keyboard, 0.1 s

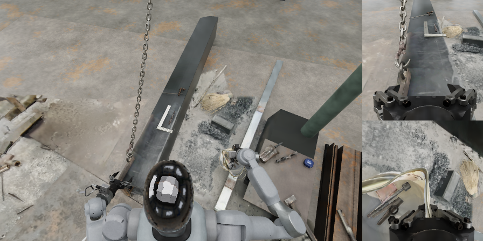R 350 1232 607, 0 83 56, 1 -56 83, 9. L -343 1225 432, 26 57 78, 95 -1 -31, 97. Camera 1382, 0 82 57, 100 0 0

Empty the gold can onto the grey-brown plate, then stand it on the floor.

R> d2 r1 w1 x9
